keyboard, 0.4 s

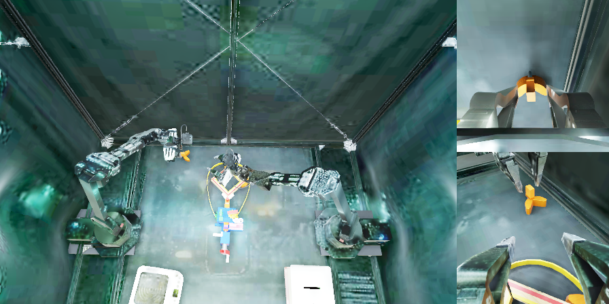R -42 1151 508, -82 34 45, 48 -1 88, 49. L -201 1184 584, 39 92 4, 0 -4 100, 34. Camera 1231, 2 90 44, 100 -2 0

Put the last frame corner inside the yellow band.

L> x1
